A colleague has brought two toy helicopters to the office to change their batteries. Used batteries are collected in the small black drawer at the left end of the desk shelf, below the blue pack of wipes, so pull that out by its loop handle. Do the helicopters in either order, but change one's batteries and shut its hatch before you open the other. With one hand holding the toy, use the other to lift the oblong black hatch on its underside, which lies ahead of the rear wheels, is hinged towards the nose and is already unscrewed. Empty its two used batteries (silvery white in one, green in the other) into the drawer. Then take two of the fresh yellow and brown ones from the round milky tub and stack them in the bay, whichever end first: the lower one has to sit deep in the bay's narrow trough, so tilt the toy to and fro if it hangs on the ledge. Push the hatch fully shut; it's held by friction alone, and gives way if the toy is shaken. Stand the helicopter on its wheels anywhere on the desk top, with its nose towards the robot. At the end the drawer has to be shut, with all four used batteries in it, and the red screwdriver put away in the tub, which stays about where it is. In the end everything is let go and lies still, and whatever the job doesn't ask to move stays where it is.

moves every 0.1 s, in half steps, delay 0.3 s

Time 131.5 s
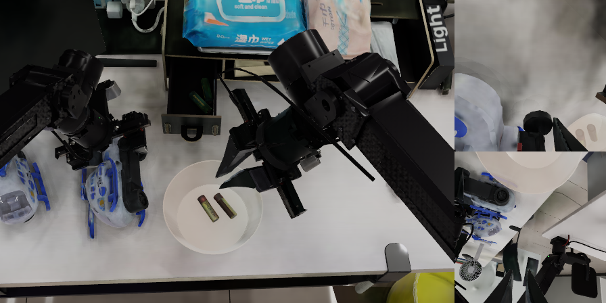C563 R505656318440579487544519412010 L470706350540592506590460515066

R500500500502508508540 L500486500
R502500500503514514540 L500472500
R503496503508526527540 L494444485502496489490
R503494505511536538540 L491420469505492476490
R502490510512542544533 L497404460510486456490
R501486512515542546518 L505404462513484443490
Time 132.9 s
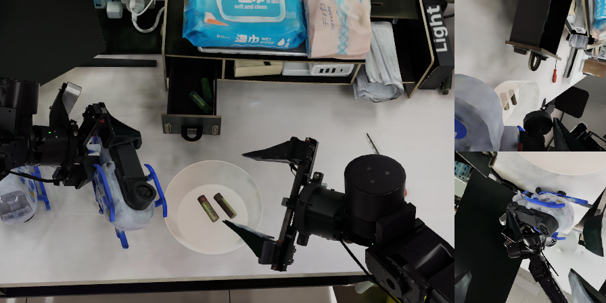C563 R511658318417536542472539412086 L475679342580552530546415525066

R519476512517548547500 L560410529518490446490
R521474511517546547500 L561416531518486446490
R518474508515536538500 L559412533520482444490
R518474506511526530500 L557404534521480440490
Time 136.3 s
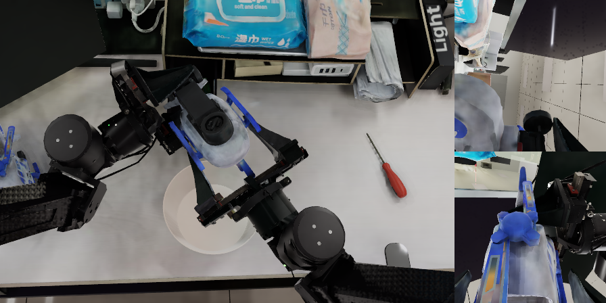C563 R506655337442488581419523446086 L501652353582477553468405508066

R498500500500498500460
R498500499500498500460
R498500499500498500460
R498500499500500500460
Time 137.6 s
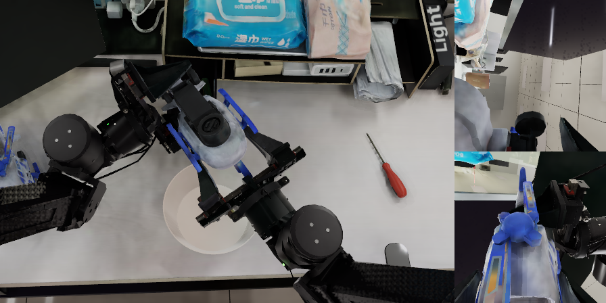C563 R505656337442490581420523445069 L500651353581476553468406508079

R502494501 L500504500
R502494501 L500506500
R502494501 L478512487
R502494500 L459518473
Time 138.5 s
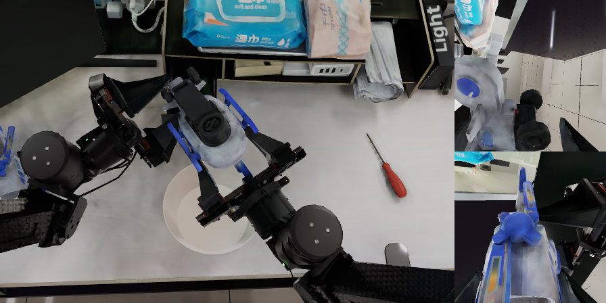C563 R505656337442490581419523445069 L491653347581478555468405508079

L495514444462516523500
L499524453458516524465
L499526459456516525465
L500524463457518527477
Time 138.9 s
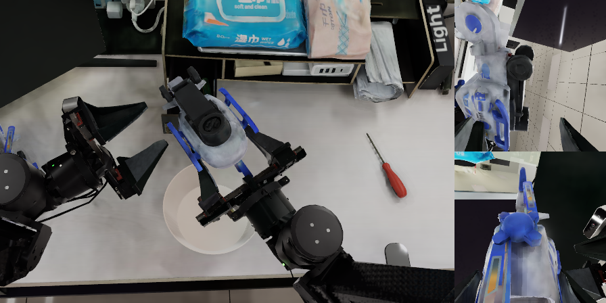C563 R505656337442489581419523445069 L486649333585488551475405518079

L500522463457518527494
R503506487501492496490 L502524463455520527500
R504512474500482492490 L502524465453520527500
R506528447498466484490 L502524467449522528500
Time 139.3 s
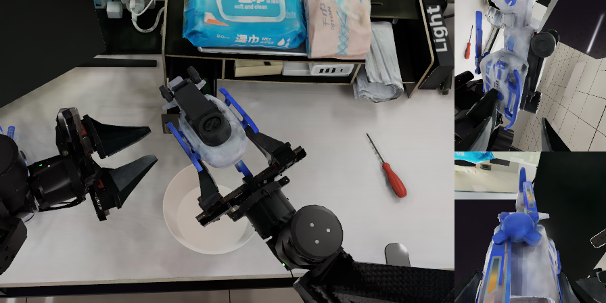C563 R505656337442489581419523445069 L486649327589511544491409541045

R505542427497456478490 L502524467447522529500
R506552412496450476490 L505526468446522531500
R507554408495448477490 L507522470444524532500
R507546422496458482490 L508522473442524532500
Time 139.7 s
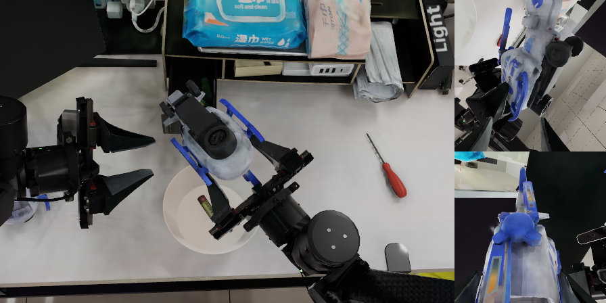C563 R507656333435490575425525438069 L486649323590532531508420559044

R504538439495466487490 L509522475442524532500
R503524469496482493490 L505520476451518528500
R501514485499492494490 L503516479460514522500
R499510496 L500510482474508512500
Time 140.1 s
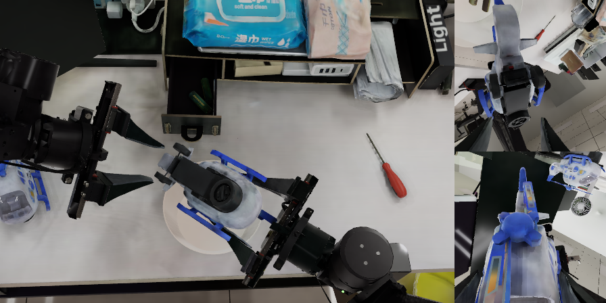C563 R509665316414501551452531418069 L488651322582557503532448579044

R500510498 L499508486485504506500
R500512498 L497506488490502502500
R500510498 L500504492492502500500
R500508498 L500506492492500500500
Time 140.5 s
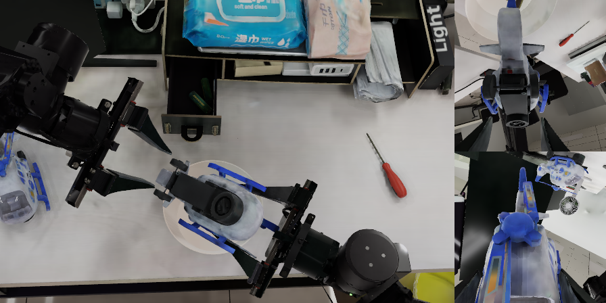C563 R509666313411503546457532416069 L489653321575565487543467584044

R500506498 L500506492492500500500
R500504498 L500504492494500499500
L501502494
hold
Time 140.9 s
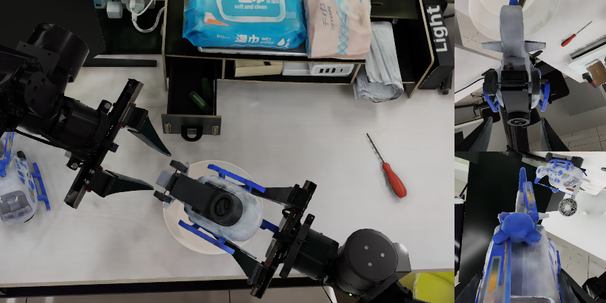C563 R509666313411504546457532415069 L489653320574565486544468584044

hold
hold
hold
hold
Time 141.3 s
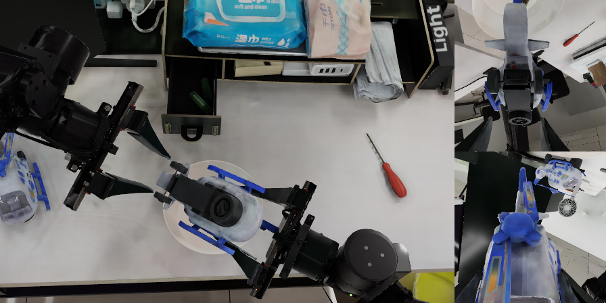C563 R509667313411504546457532415069 L489654320575565485544469585044

hold
L510508498497502495500
L518516496494504491500
L532526495493506487500
L542532494494506485500
L538526495497504488500
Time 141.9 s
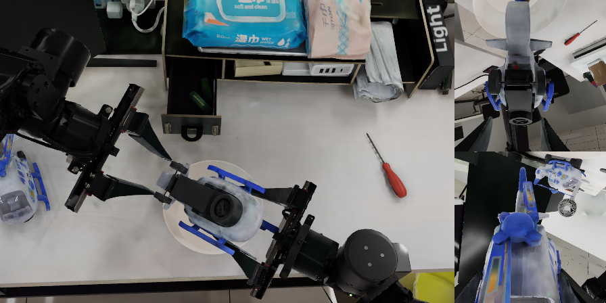C563 R509667313411504546457532415069 L490655319576563483544471585044

L531518499500502492500
L519508502
L511504502
L505500503
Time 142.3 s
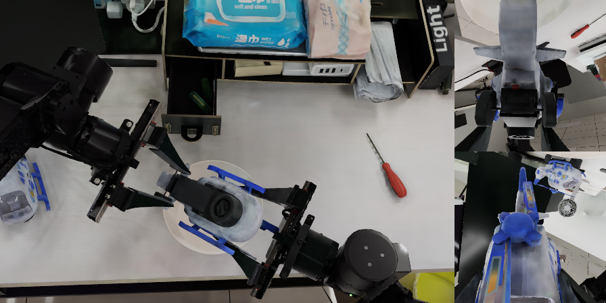C563 R509667313411504546457531415069 L496660317579557478545472585044

hold
L502500501502500500460
L502500501502500500460
L502500501502500500468
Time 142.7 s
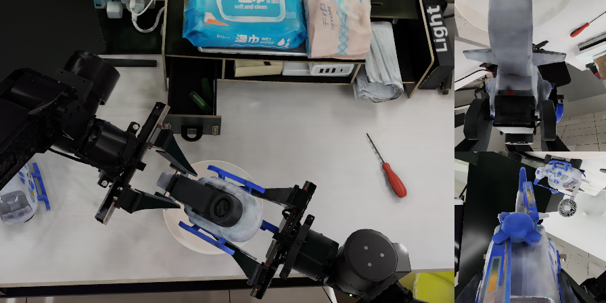C563 R509667313411504546457531415069 L498661317580556478544471585044

L502498501502500500468
L502498501502500500468
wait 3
L500496500504498507490
L498494500510494516490
L495488497517488531490
L495484497522484542490
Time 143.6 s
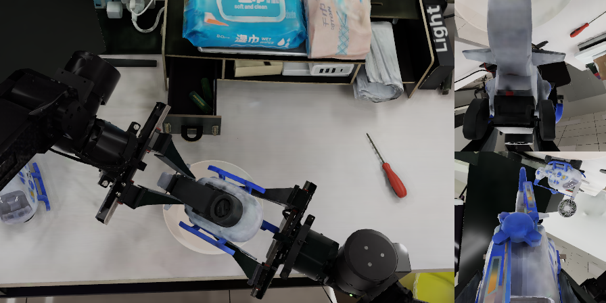C563 R509667313411505546457532415069 L498662317579557478544471585032

L495482495525482547490
L496482493525482547490
L498482492525482547490
L500482492524482548490
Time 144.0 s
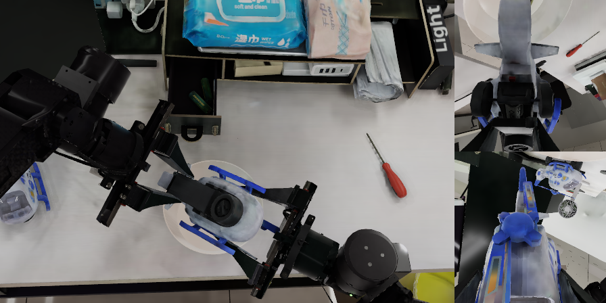C563 R509667313412505547457532415069 L497660317567574491544470585032

L500486492520484541490
L502490491516486535490
L503496495509492521514
L501500498504498509513
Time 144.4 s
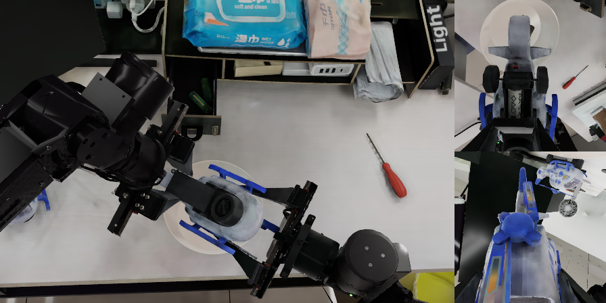C563 R509667313412504547457532416069 L497656316543590510544469584032

L500502500498502500511
R503502503 L491504504498500500500
R505502505 L482508510490508484500
R503500503 L471512517483514469500
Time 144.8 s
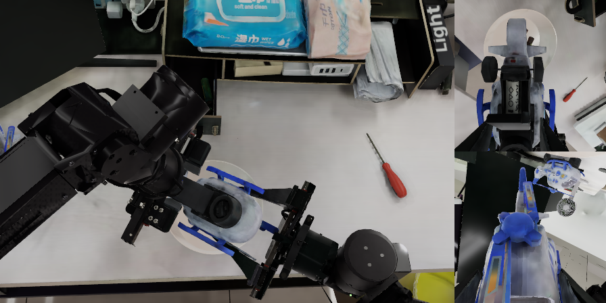C563 R509667313411504545458532415069 L499655315530594518544469584043

L466508520477518456500
L469506517476522450500
L478506511482520459466
L485502506487516470466
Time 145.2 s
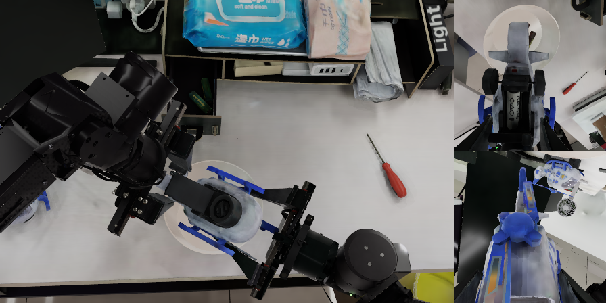C563 R509667313411504545458532415069 L496656317539591511543471586043

L494502499494512485478
L495504497497506495495
L504498489
L514490480
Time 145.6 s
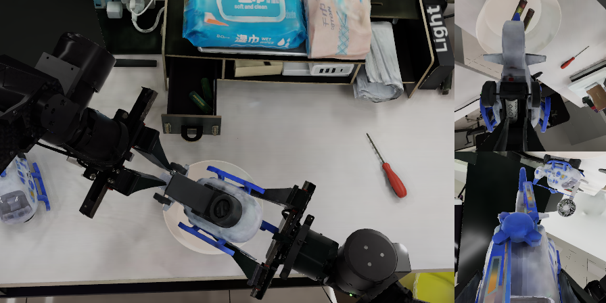C563 R509667313411504546458532415069 L491657320564577495543470585012

L526478471
L533468468
L538466462501500504500
L535468465501498506500
